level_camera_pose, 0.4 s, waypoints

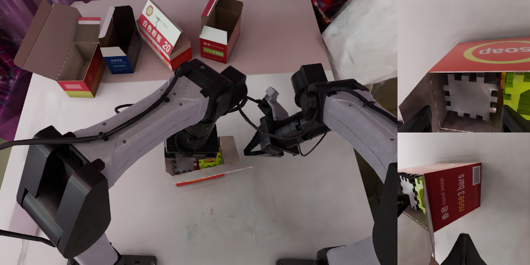R 76 626 248, -70 71 -7, 70 71 6, 0. L -67 614 238, -25 97 -4, 96 26 7, 57. Camera 722, -5 90 43, 100 6 0
R519656312430571493570571506000 L483654309475597496596526507057

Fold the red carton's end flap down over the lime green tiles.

R519656313429571494570571507000 L478639309527596500596473499044
